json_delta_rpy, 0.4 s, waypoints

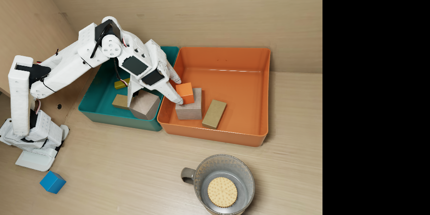R 290 137 89, 41 17 -90, -31 95 3, 41. Camera 403 -91 402, -34 47 -82, 93 26 -24

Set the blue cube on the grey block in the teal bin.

{"arm": {"position": {"x": -57.7, "y": -68.4, "z": 8.3}, "rotation": {"roll": 0.7, "pitch": 9.4, "yaw": -21.7}, "grip": 0.36}}
